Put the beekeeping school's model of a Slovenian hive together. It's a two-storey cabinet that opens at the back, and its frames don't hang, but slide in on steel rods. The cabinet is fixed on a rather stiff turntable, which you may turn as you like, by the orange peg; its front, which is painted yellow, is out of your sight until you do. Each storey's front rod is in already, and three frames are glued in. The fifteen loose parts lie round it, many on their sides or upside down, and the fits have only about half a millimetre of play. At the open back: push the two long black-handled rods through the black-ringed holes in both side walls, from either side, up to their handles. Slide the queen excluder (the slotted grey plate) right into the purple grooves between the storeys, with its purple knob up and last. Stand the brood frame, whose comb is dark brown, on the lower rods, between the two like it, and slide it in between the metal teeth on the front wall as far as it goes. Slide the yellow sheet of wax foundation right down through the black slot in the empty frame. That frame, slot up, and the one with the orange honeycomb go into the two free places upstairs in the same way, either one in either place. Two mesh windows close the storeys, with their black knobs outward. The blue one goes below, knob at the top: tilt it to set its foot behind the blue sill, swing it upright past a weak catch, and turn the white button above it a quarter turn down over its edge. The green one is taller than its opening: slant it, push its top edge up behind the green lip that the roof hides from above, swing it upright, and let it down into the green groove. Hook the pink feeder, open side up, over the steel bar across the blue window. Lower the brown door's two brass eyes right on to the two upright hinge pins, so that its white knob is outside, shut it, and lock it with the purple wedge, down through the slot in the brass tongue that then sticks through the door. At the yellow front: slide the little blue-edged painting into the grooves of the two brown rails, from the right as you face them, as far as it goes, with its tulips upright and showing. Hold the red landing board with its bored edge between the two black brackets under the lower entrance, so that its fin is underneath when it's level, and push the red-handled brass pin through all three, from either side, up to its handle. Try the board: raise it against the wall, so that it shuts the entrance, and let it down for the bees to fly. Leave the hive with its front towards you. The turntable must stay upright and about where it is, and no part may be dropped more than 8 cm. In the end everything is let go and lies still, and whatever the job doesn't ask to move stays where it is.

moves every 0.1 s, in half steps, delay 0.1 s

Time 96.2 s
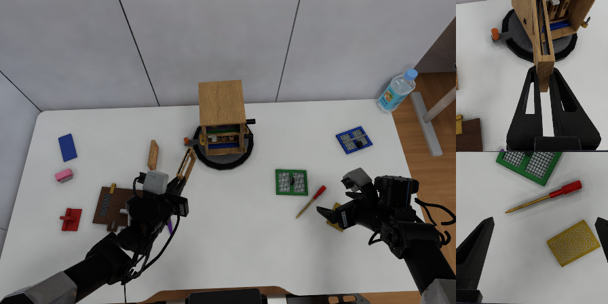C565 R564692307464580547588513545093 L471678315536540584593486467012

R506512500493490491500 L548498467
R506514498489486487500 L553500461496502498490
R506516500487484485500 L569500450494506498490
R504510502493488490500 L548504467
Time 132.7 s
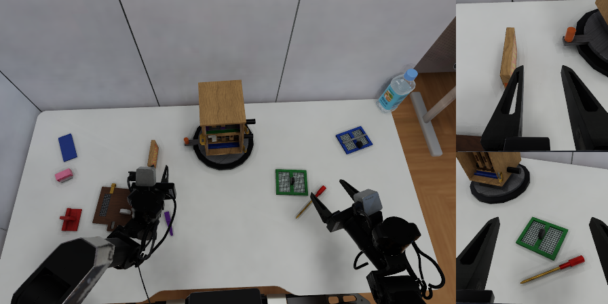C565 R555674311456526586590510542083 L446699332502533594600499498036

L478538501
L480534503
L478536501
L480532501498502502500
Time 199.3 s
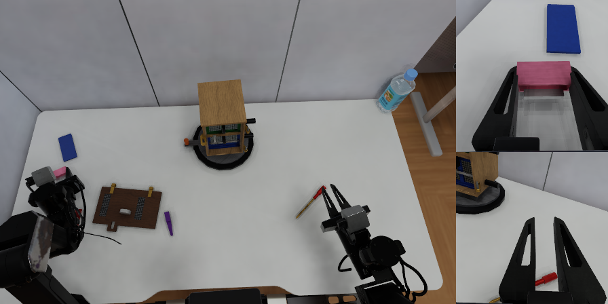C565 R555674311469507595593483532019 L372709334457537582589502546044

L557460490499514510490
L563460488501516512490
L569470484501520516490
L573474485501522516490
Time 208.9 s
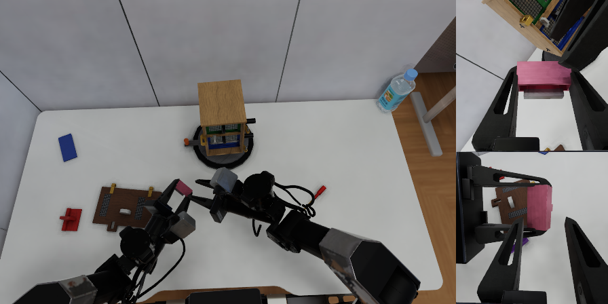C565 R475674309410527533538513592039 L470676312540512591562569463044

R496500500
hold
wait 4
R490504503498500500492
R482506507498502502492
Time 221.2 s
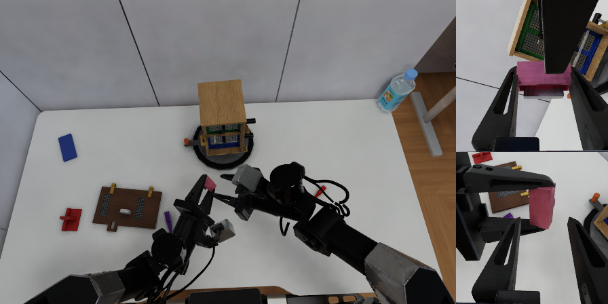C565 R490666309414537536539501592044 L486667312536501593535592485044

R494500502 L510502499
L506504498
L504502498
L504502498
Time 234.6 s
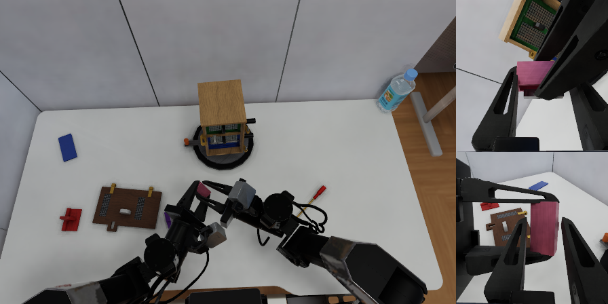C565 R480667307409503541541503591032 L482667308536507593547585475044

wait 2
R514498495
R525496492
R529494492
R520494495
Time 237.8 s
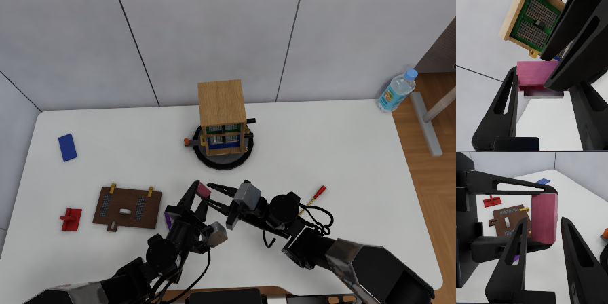C565 R482667306408503540540503592032 L482668308534508594547585476044

R484502505
R490502503
R496500502500500500468
R500498502500502500468
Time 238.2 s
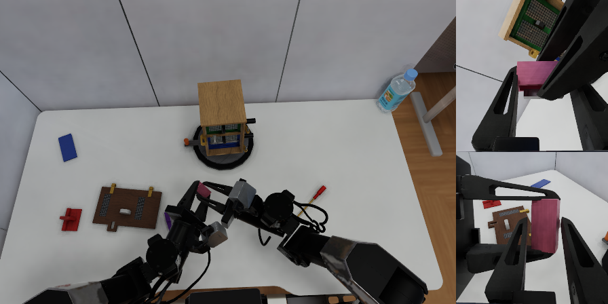C565 R480667307409504540540503591024 L482668308534508594547585476044

R500498500500500500476
R500498500500500500476
R500498500500500500476
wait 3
R500500500500500500514
R500500500500500500508
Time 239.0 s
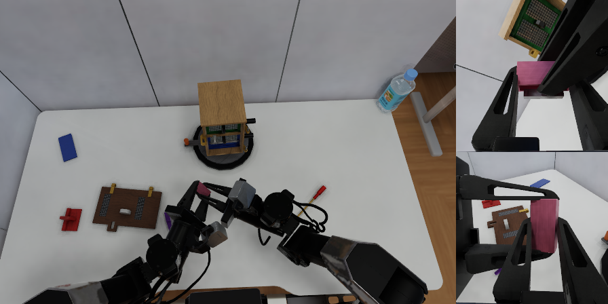C565 R480667307408504540540503591025 L482668308534508594548584476044

R500500500500500500505
hold
hold
hold
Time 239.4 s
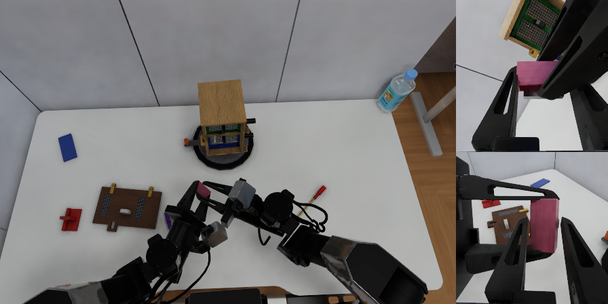C565 R480667307408504540540503591032 L482668308534508594548584476044

hold
R512500495
R523500489
R529500488
R520500493
R516500495
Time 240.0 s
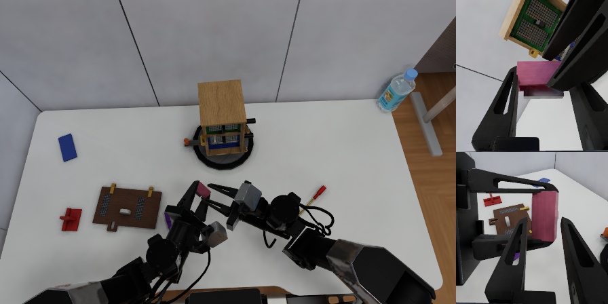C565 R484667305408504540540503592032 L482668308534508594548584476044

R516500493
R516498493
R516498493
R516498495
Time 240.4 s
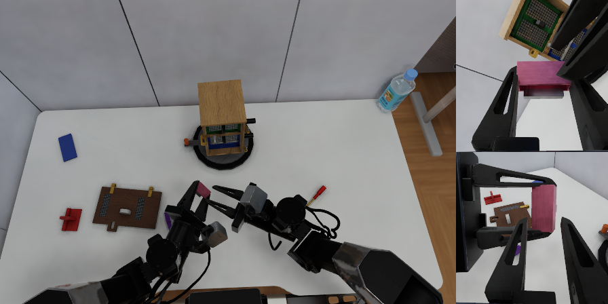C565 R487667304408504540540503592032 L482668308534508594548584476044

R514498495
R508500499
hold
hold
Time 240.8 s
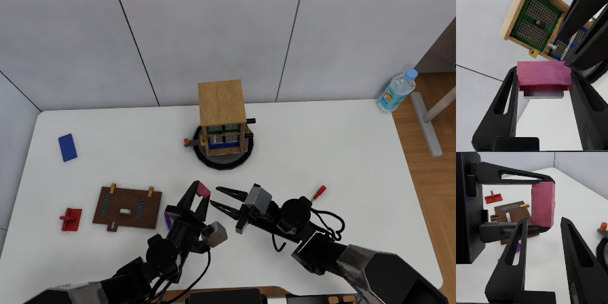C565 R488667304408504540540503591032 L482668308534508594548584476044

hold
R529502488500502500500
R558502478500504498500
R555498480
R553512491498510496500 L496506504495502512490
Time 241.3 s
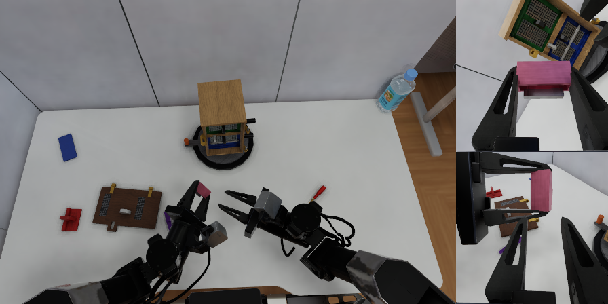C565 R497667301409504542542503591032 L482669308534509593546585475044

R558536504493518491500 L492514505491506521490
R558540506493520491500 L488508507493508522490
R555540510493522490500 L486504507493508520490
R557544512493524490500 L490510505491508521490
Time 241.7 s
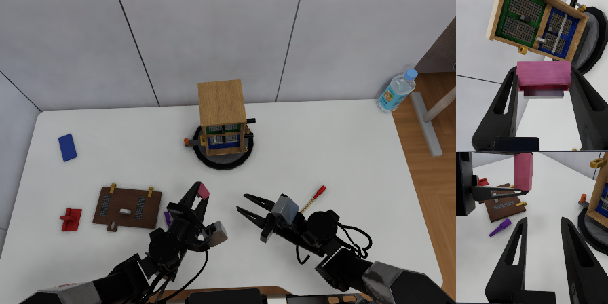C565 R506674302416511552553504585032 L481672308537521590531589467044

R552540509493522490500 L492510505491506519490
R552542509493522490500 L492510505491508519490
R555544512493524490500 L492514505491510521490
R551542511495520490500 L492512505491506519490
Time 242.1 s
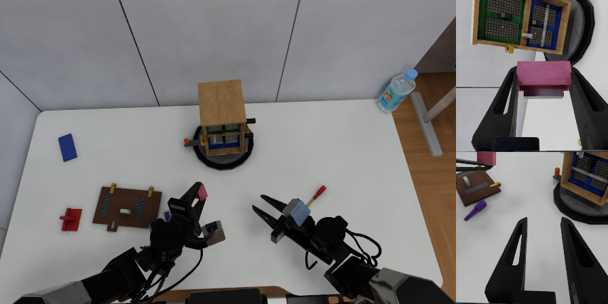C565 R517682304426520564566504575032 L480676309539534586514590458044

R551540511495520490500 L493516508491506521490
R557544514493524490500 L495520508488510523490
R551542511493522491500 L493522508489508521490
R551542511493522490500 L493522508489508521490
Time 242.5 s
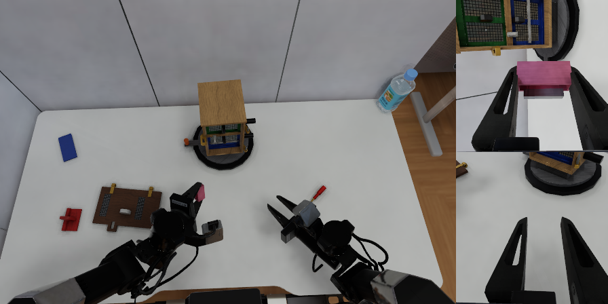C565 R527690307438527573577503564032 L479680310538546581498587452044

R557548514491524487500 L496524506488510523490
R551544511493522490500 L494520506489506521490
R528526506494512494500 L493524508486508525490
R508510501 L493528508486512531490
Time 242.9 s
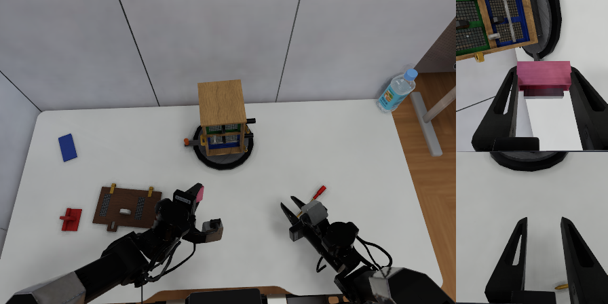C565 R535697309449534579584500554032 L478684310535558574480581445044

L493532510484512533490
L493534508482512533490
L493536510482514533490
L493536510482514533490
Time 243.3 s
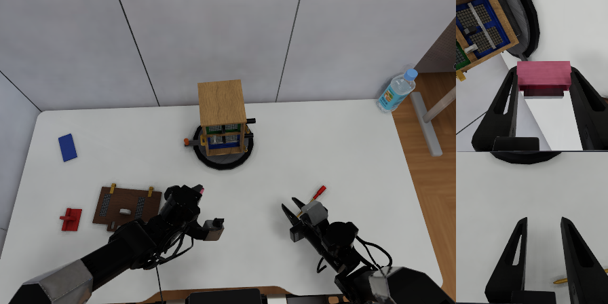C565 R536698308450535579584500554032 L476691311525575562453565440044

L493536510482512533490
L493536510482512535490
L493538510484512535490
L493540510484512535490
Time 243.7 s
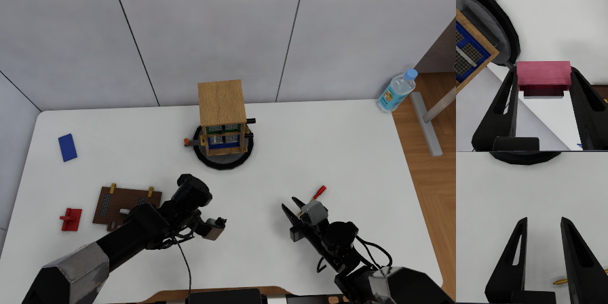C565 R536698309450535579584500553032 L475696312513584552437548439044

L493540508482512535490
L493540508482512535490
L495542508482514535490
L498544504482514535490
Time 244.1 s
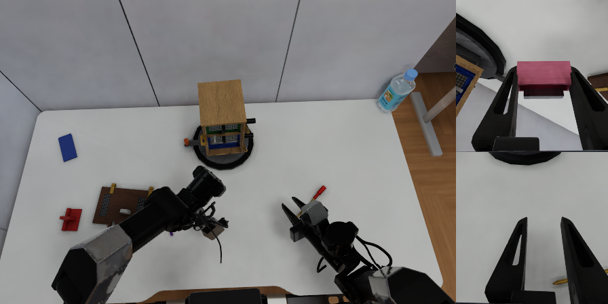C565 R536698309450535579585500553032 L473702312497591542422524442044

L498546504484512533490
L498546504486512527490
L500540502489510521490
L500532502493504514490
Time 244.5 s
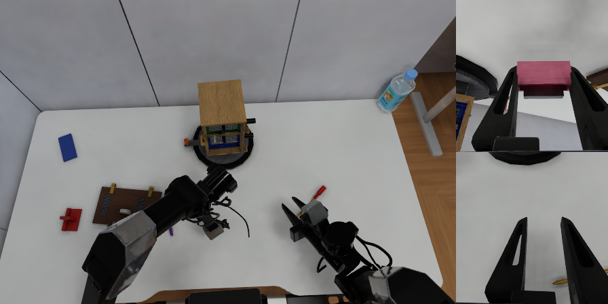C565 R536698309450535579585500553032 L472709313482592534415503447044

L502526502496502506490
L500520500
L500518500
L498518498
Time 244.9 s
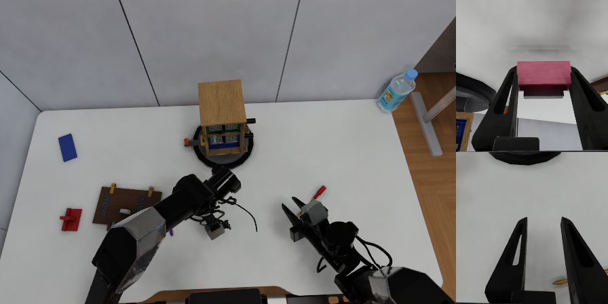C565 R536698309450535579585500553032 L473712314481592533415501447044

L498518498
L498514500500500502490
L498506500
hold
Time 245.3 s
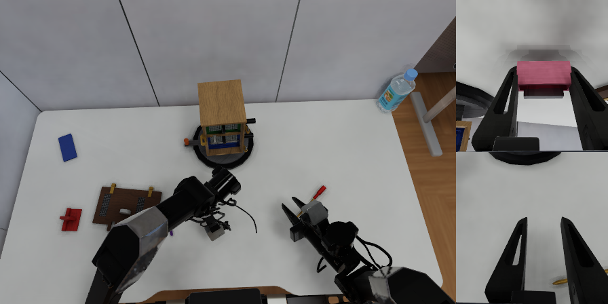C565 R536698309450535579585500553032 L472715313481592533415501447044

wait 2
L500506500
L500512500
L500514500
L500516498
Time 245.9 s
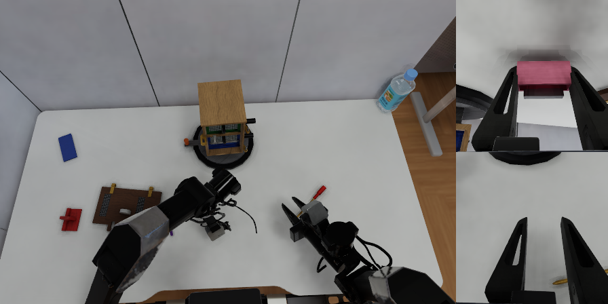C565 R536698309450535579585500553032 L473717313481592533415501447044

L500510500
L500504500
L500502500
hold
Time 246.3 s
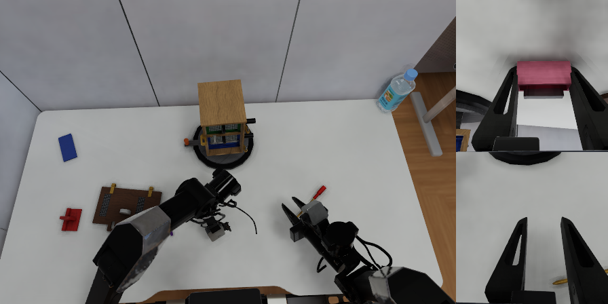C565 R536698309450535579585500553032 L473717313480592533415501447044

L500502500498498502514
L500502500498498502512
L500504500500500502510
hold
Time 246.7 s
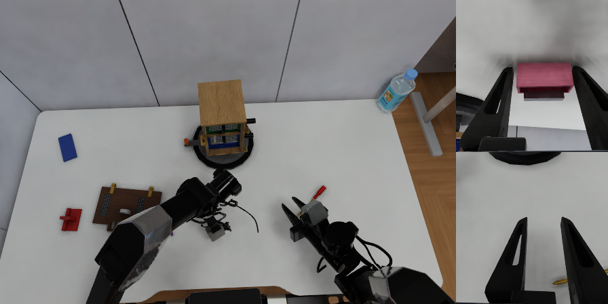C565 R536698309450535579585500553032 L472718313479592532415500447055

hold
hold
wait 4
L502472494500500498500
L507444490502498496500
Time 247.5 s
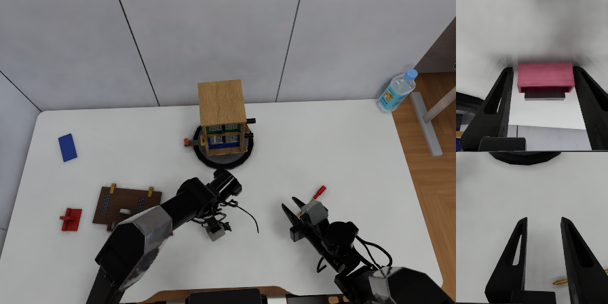C565 R536698309450535579585500553032 L472717313478592532415498447055

L501436492505492488500
L493440491507488478500
R470506500502500502536 L482456493506486476500
R442512500502500502536 L476466496508484474500
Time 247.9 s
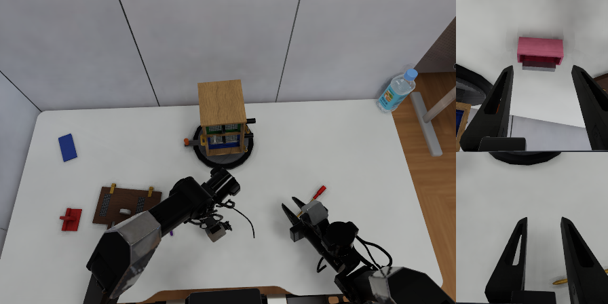C565 R535697310452533581586500551045 L472707311486593533419509442055

R424522495498494500523 L476476498508484476500
R422520495498494500505 L474478496508484476500
R420516497 L476478496508484474500
R424516495 L476478496508484476500
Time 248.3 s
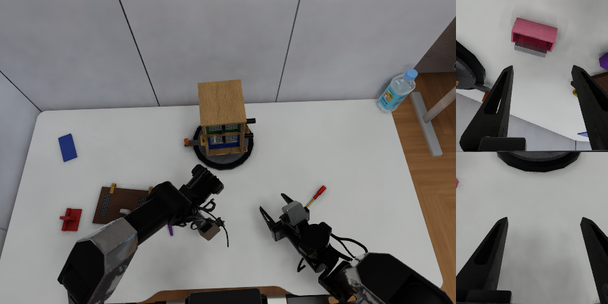C565 R521700309451534580585500552067 L469704310498593537429524434055

R424516495 L476476498508484476500
R422516497 L476478498508484474500
R426518495 L476480498508486476500
R426520495 L474480496508486476500
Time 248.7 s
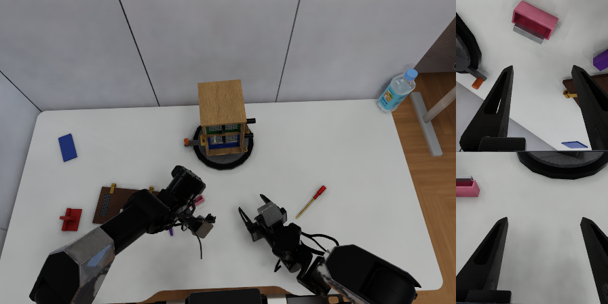C565 R508703309450533580585500553067 L465702310508591541441538429055

R424518495 L476478496508484474500
R426518495 L476480496508484476500
R426518495 L476478496510484477500
R424518497 L476480496508484476500
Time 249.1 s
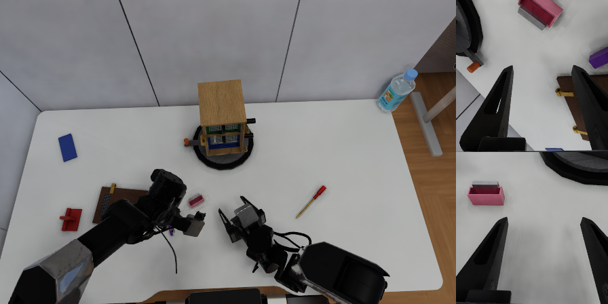C565 R493706309450534580585500553067 L461698309519586547458551425055

R428516497 L476480496507486478500
R428518497 L476480496508486476500
R424518497 L476480496508484474500
R428518495 L476482496507484478500
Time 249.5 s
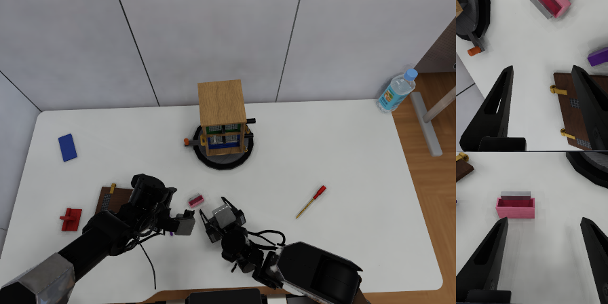C565 R479709309450534580585500553067 L457696309528580553474559424055

R458510495 L474478496510482475500
R484504497 L470476496510480469500
R496502498 L466474494512478467500
L464474494512478467500
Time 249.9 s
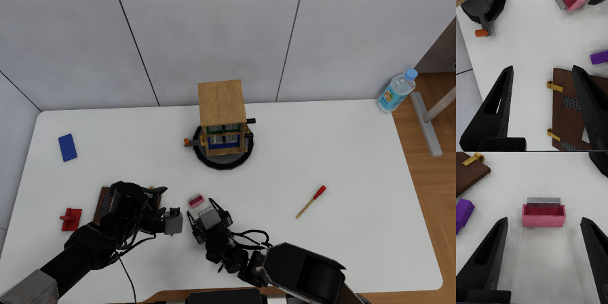C565 R475710309450534580584500554067 L453692308536570562499567425055

L466474494512478467500
L464474494512478467500
L466474494512478467500
L464476494510478467500
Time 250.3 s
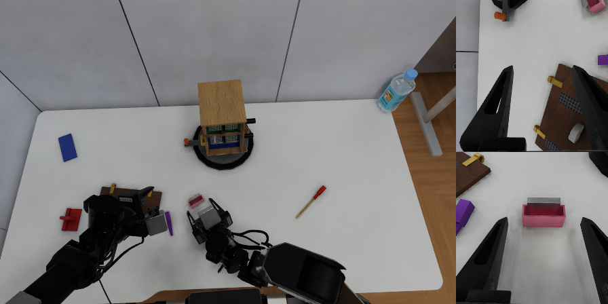C565 R475710309450534580584500554067 L448688308540558571523568431055

L466476494510478467500
L466476494512478467500
L468476492512478469500
L466478492510478469500
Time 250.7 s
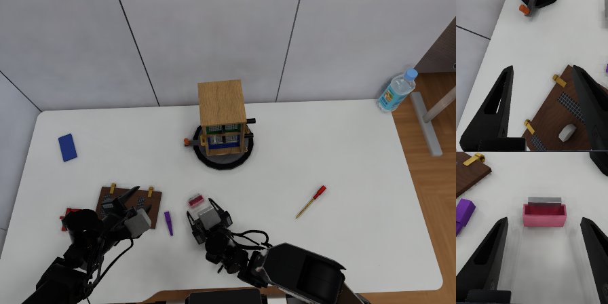C565 R475710309450534579584500554067 L442684307541543580550564441055

L466478494510478469500
L466478494512478469500
L466478492512478469500
L466480492510478469500
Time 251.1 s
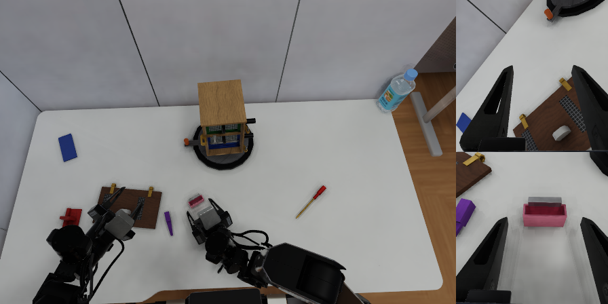C565 R475710309450534579584500554067 L436679306537528589572552454055

L478488495507486482500
L482490497505490486500
L480490497505488480500
L480488497507486482500
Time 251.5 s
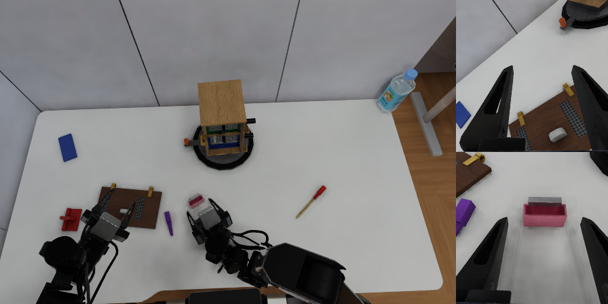C565 R475710309450534579584500554067 L433677306532519593583542463055

L484494497505490488500
L488494497503492488500
L486492497503490484500
L484492497505488484500
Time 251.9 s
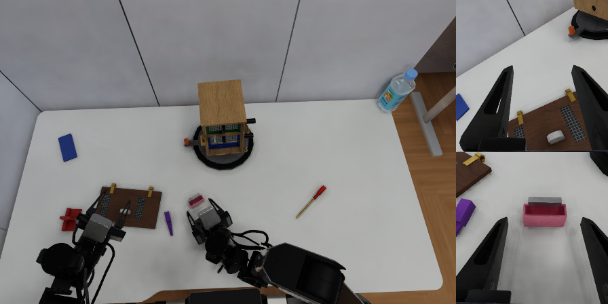C565 R475710309450534579584500554067 L430675305527514595589534470055

L486494495505490486500
L492498497503496492500
hold
hold
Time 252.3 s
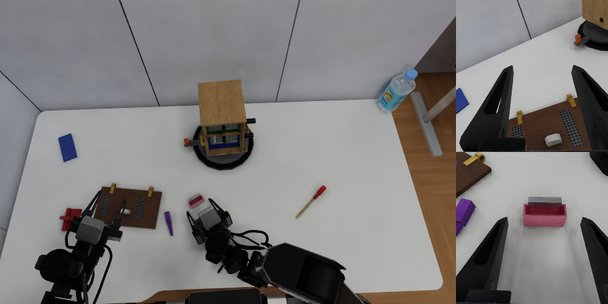C565 R475710309450534579584500554067 L428674305523510597592529475055

hold
hold
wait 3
R495514516500502500492
R490526529500502500492
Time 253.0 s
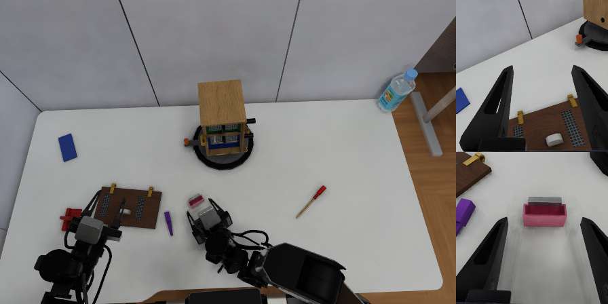C565 R475711309450533580584500554064 L428674305523510597592529475055

R492526528
R494520524
R491514521
R493508516500502500460
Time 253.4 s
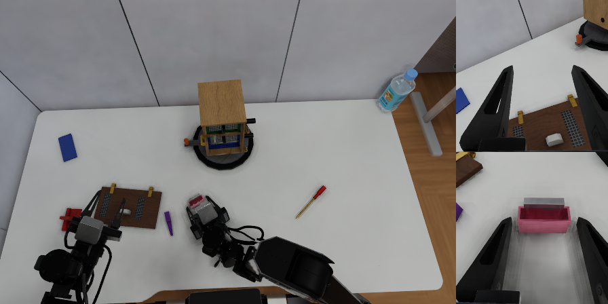C565 R473715314450534580585500553060 L428674305523510597592529475055

R500506506500502498460
R500500502500500500460
R500498502500500500460
R500498500500500500460
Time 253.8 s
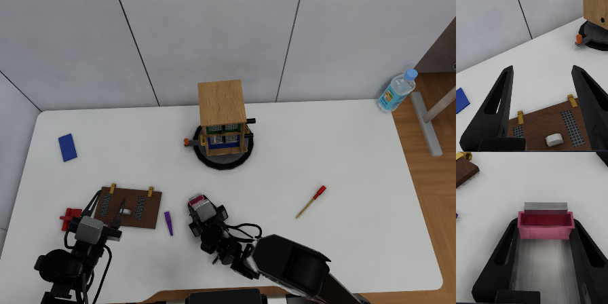C565 R472716315451534580585500552044 L428674305523510597592529475055

R500498500500500500460
R500492500
R500488498
R500472494
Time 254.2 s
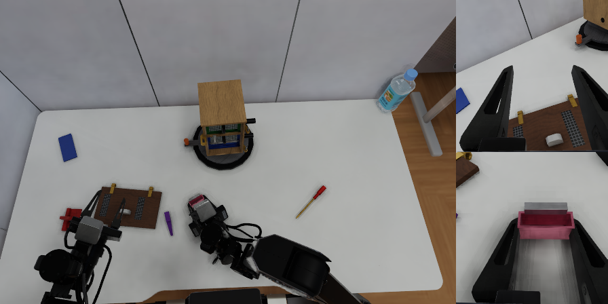C565 R473715315451535580585499552044 L428674305523510597592529475055

R499458492
R496464494
R496482498
hold
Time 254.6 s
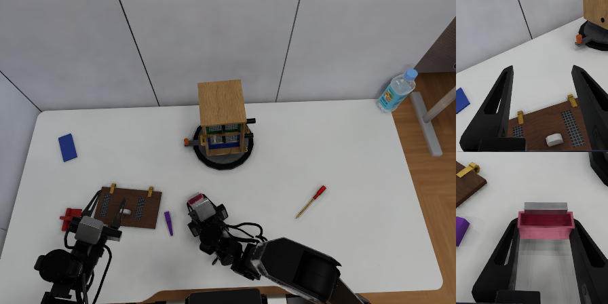C565 R472710314451534580585500552044 L428674305523510597592529475055

hold
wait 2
R519478521498510502490
R537458544498520502490
R548450561502526502490
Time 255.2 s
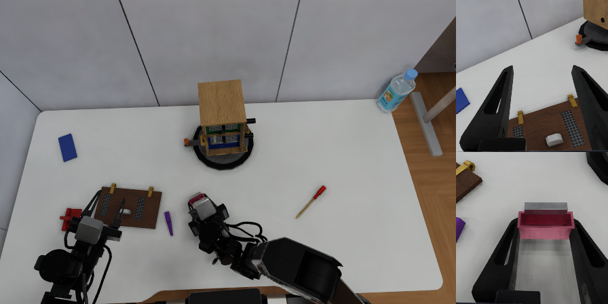C565 R476709317456537582588500547044 L428674305523510597592529475055

R550458563502528504490
R543478551500524502490
R543482551498526500490
R545480555498528500490
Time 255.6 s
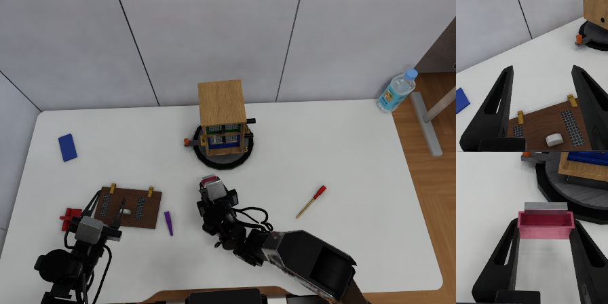C565 R484703327472536589595500530044 L428674305523510597592529475055

R541476553500524500490
R535480548502520502490
R527484542500516502490
R524488538500514500490
